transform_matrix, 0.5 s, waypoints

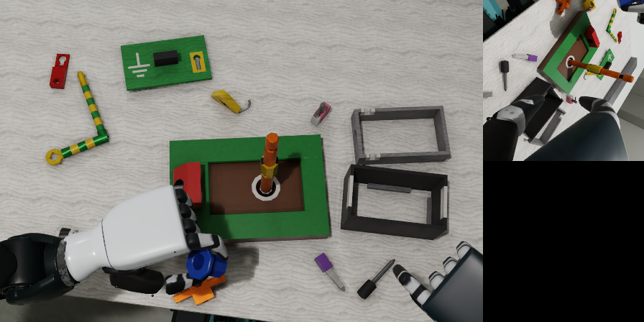R 341 -178 244, 42 56 -72, 37 62 69, 40, tips -6 62 201, 1 117 198, -12 80 139, -35 88 135, -57 99 133. L 336 50 205, -15 -73 -67, 55 -63 55, 26, tips -15 84 185, -7 163 173, 5 111 123, 28 117 119, 51 127 115. Camera 196 -3 1006, 33 5 -94, 14 -99 0
right matrix: -0.829 0.369 0.420 0.341 0.556 0.618 0.556 -0.178 -0.054 0.694 -0.718 0.244; gripper: 0.040; thumb: -0.006 0.062 0.201; index: 0.001 0.117 0.198; middle: -0.012 0.080 0.139; ring: -0.035 0.088 0.135; little: -0.057 0.099 0.133
left matrix: 0.821 0.549 -0.154 0.336 0.283 -0.627 -0.726 0.050 -0.495 0.553 -0.670 0.205; gripper: 0.026; thumb: -0.015 0.084 0.185; index: -0.007 0.163 0.173; middle: 0.005 0.111 0.123; ring: 0.028 0.117 0.119; little: 0.051 0.127 0.115

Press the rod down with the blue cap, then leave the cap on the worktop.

right matrix: -0.808 0.522 0.274 0.338 0.541 0.474 0.695 -0.162 0.233 0.709 -0.665 0.237; gripper: 0.047; thumb: -0.006 0.063 0.201
left matrix: 0.787 0.554 -0.271 0.339 0.075 -0.523 -0.849 -0.017 -0.612 0.648 -0.453 0.227; gripper: 0.000
